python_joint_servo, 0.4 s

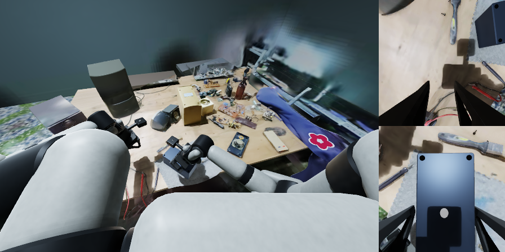R joints -7 13 -52 -108 11 70 0, 409 107 62, 27 39 -88, 82 -57 0, 89. L joints -4 73 -11 -121 21 51 -43, 462 323 121, 21 -23 -95, -74 -67 0, 39. Torso joints 637. Base. Camera 66 58 655, 70 0 -72, 0 -100 0
right.servo_j([-0.117, 0.221, -0.916, -1.891, 0.185, 1.221, -0.004])
right.gripper.move(0.089)
left.servo_j([-0.071, 1.274, -0.200, -2.107, 0.369, 0.897, -0.751])
left.gripper.move(0.039)
torso.move(0.637)
base.move(0.000, 0.000, 0.000)

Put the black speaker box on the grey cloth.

right.servo_j([-0.124, 0.207, -0.887, -2.019, 0.237, 1.375, 0.031])
right.gripper.move(0.090)
left.gripper.move(0.040)
